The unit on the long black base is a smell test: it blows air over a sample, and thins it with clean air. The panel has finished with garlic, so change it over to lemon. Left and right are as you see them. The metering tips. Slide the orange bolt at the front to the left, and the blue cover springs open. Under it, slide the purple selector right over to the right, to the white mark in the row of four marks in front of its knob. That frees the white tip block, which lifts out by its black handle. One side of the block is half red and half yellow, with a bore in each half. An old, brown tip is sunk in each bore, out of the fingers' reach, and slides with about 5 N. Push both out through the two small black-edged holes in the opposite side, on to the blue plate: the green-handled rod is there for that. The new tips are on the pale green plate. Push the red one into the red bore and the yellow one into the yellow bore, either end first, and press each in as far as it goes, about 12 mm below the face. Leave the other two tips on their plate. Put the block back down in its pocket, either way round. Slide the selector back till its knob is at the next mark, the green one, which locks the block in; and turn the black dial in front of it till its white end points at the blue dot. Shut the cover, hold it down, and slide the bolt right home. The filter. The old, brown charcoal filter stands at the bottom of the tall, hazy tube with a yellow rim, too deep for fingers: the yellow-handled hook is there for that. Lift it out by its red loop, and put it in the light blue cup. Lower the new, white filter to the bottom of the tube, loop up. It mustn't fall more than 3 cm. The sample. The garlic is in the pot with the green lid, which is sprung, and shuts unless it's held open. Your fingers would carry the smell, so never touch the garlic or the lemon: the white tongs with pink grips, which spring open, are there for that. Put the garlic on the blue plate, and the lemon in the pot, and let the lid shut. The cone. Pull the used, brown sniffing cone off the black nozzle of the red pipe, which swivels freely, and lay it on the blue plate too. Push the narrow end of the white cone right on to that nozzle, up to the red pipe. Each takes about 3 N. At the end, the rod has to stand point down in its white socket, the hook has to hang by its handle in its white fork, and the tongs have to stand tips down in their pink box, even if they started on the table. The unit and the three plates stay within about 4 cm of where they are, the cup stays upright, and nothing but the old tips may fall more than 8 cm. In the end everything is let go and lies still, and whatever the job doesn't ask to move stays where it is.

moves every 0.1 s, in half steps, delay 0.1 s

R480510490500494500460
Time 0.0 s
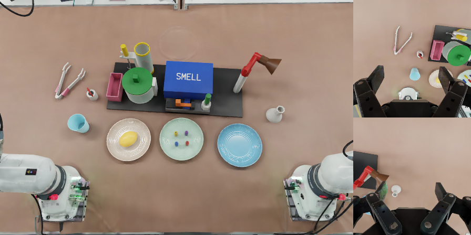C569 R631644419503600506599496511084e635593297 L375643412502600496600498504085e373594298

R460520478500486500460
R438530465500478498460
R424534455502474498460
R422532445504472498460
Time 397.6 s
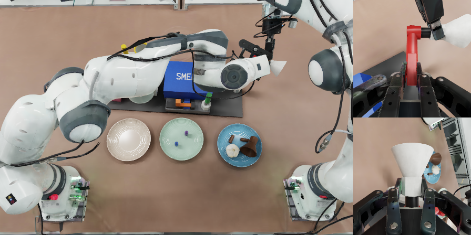C569 R592713393502564423460430441036e612630340 L569704383537574555583500445014e434634312

R464504522500506506490
R468504520502506506490
R470502520502504506490
R470502520500504506490
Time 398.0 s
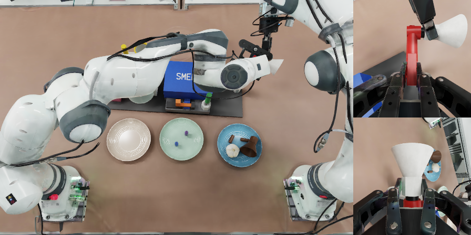C569 R590713394502564423459430441036e612632342 L569704383537574555583500445014e434634312

R468502520500506506490
R468502520500506508490
R474502516500506508490
R476502516502506508490
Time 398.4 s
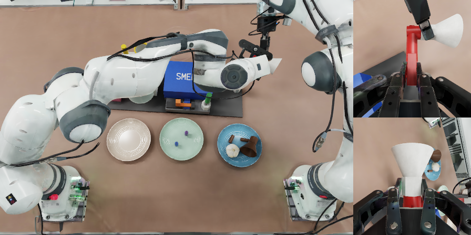C569 R589713395503563422459430442036e611634343 L569704383537574555583500445014e434634312

R476502516502506508490
R474502516504506508490
R474502516504506508490
R474502516504506508490
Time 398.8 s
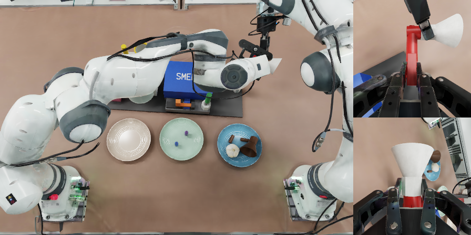C569 R589713395503563422459430442036e611635343 L569704383537574555583500445014e434634312

R474502516504506508490
R474502516504506508490
R486502510504506508490
R496500504504506508490
R496500504504506508530
R496500504504506508530
R496500504504506508530
R494500502504506508523
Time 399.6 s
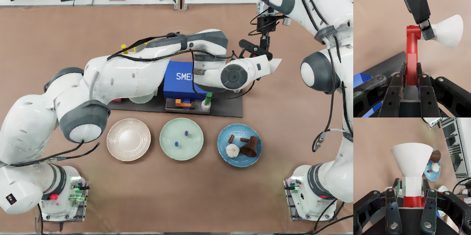C569 R589713396503563423459430441056e611635343 L569704383537574555583500445014e434634312

R494498500502506508510
R494496494500504508500
R492496492500504506500
R490496492500504506500
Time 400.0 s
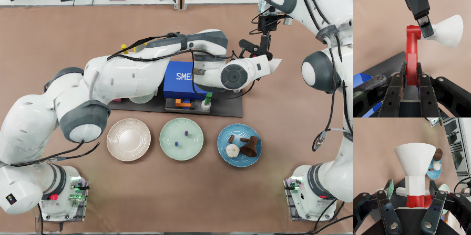C569 R590714397501564423459430441066e612635343 L569704383537574555583500445014e434634312

R490496492500502506500
R490496490500502506500
R490496492500502506500
R490496490500502506500
R492478508500502506500
R496462526500502506500
R512440536500502506500
R530426542
R526446534
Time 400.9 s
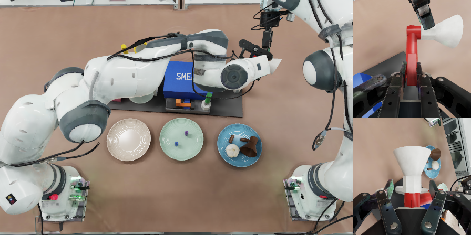C569 R593705400499565424460430441066e615635344 L569704383537574555583500445014e434634312

R536462518 L500500500500500500540
R544472502 L500500500500500500540
R552472488 L486478484500500500540
R564464483 L472456470500500500532
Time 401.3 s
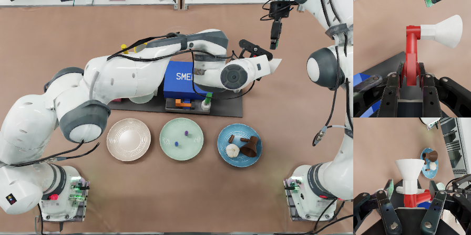C569 R599700402497565424458430442066e618635345 L570703382538574555583499444040e433633312

R554466480 L468456470500500502520
R556460474498496502500 L444442466502498504509
R560458469496494502500 L424436465
R552464468496494502500 L422448471
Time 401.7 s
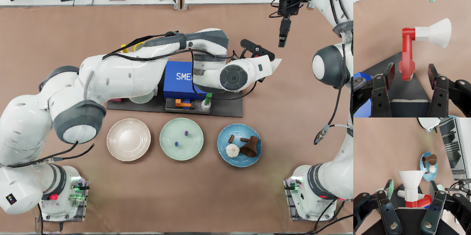C569 R605696402497565424458430442066e620632344 L569697378539573555582498443055e431628310

R552464466496494502500 L406452483
R554464468496494502500 L394460491
R542472470496494502500 L380466501
R528480476496494502500 L372470505
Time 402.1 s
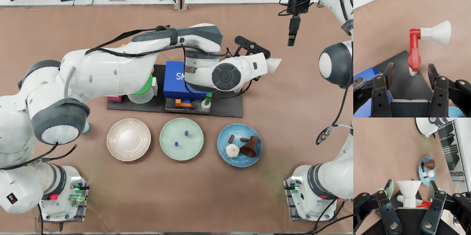C569 R612692400497565424458430442066e622628342 L558690378539573556582500443055e422617308

R516488480498494502500 L366470507
R512494482498494502500 L364470505496496504500
R510496484498494502500 L364470503496496504500
R510496484498494502500 L364472501496496504500
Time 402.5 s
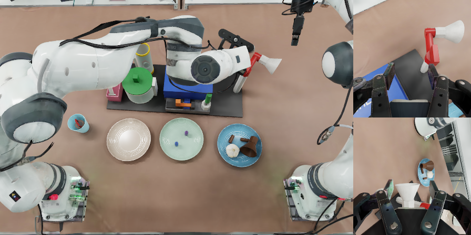C569 R613691399497565424458430442066e623627342 L544686381539572557582500443055e413608305

R510496486498494502500 L366472499496496504500
R510494486498494502500 L370474499496498504500
R510494488498494502500 L394480495496498506500
R510494488498494502500 L402482495496498506500
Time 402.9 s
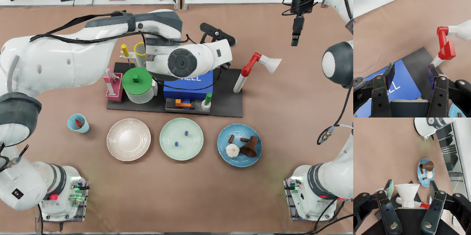C569 R613692399497564424458430443066e623627342 L532682383539572557583499444055e405603302

R510494488498494502500 L412484495496498506500
R510494488498494502500 L418484495496498504500
R510494488498494502500 L426486497
R508494488 L432486497
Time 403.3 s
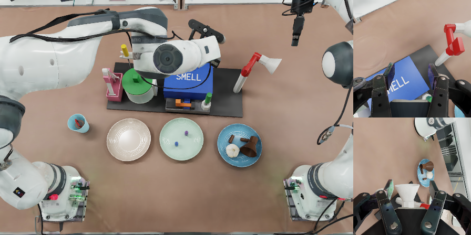C569 R613692398497564423459429442066e623627341 L524680384539573556583499444055e400599298

R504494490 L438488495
R500494492 L442488495
R498496494 L446490496
R498498496 L448490498
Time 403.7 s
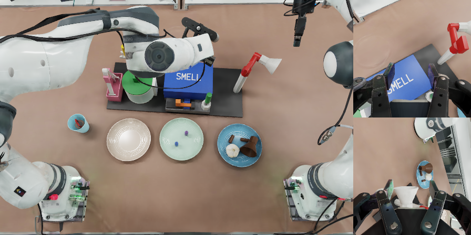C569 R614691397497564423460429442066e623626341 L520679384539573556583499444055e397597296

L448490498
R496502500 L448490498
R496502500 L454492498
R496502500 L460492496
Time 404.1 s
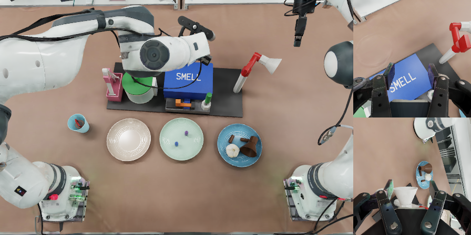C569 R614691397497564423460428442066e623626341 L518679384539573556583499444055e396597295

L464494496
L468494496
L468494496
L468494496
L468494496
L468494496
L468494496
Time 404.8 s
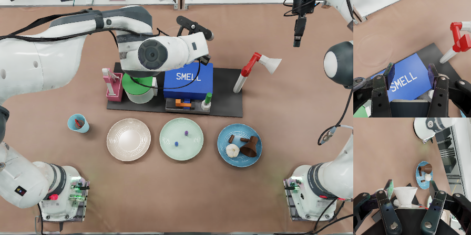C569 R614691397498563423461429442066e623626341 L517678384538573556583499444055e395596294

L470494498
L478494498
L488498498
hold
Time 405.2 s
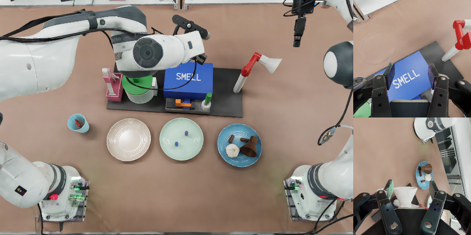C569 R614691397498563423461429442066e622626341 L513677384537574556583500445055e393595292

L502504500
L506504502
L506504502
L506502502
L506502502
L506502502
L506502502
L506502502
L506502502
L506502502
L506502502
L506502502
L506502502
L506502502
L506502502
L506502502
L506502502
L506502502
L506502502
L506502502
L506502502
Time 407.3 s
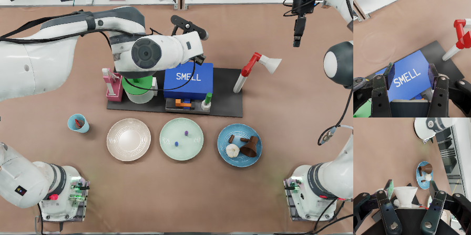C569 R614691397498564423461429442066e622626341 L513678383537574556583500445055e393595292

L506500502
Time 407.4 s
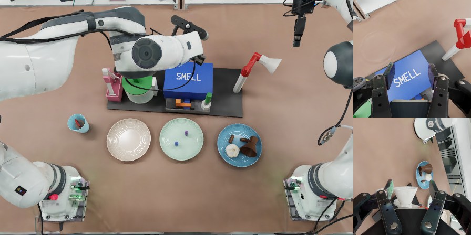C569 R614691397498564423461429442066e622626341 L513678383537574556583500445055e393595292

done
